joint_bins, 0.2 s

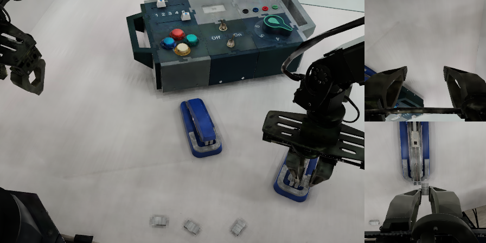R joints 39 8 46 0 45 60, 183 -128 68, -12 -10 -99, -34 -93 14, 11. L joints 15 -17 50 -8 47 40, 253 338 163, 18 -5 -98, 33 94 2, 68. Camera -104 37 567, 60 7 -80, 11 -99 0

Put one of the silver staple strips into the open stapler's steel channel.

117 138 120 125 127 119 22 128 128 128 128 128 128 255
